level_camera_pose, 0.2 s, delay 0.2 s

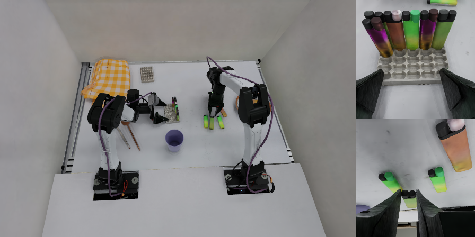R 202 880 494, -3 98 -19, 98 0 -18, 22. L -55 890 513, 98 17 14, 14 0 -99, 90. Camera 917, 1 88 47, 100 -2 0
R550720374497598481598500482022 L486722378598517514514500401090

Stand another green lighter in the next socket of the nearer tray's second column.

R551711373496598482598501482008 L486725378597520515515498401090
